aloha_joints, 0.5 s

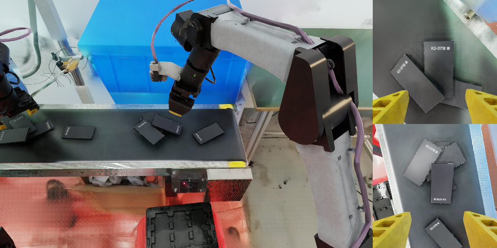R joints 32 130 121 -70 -19 -43, 383 -9 121, -3 37 -93, 97 -21 -12, 59. L joints 14 110 77 -43 -13 -30, 385 446 64, 18 27 -95, 72 -69 -6, 63. Camera -53 -5 577, 62 -4 -78, -4 -100 3
[0.250, 1.927, 1.349, -0.746, -0.219, -0.520, 0.67, 0.553, 2.275, 2.104, -1.220, -0.336, -0.757, 0.63]

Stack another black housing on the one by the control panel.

[0.273, 1.921, 1.310, -0.646, -0.188, -0.470, 0.68, 0.573, 2.365, 2.102, -1.141, -0.327, -0.697, 0.61]
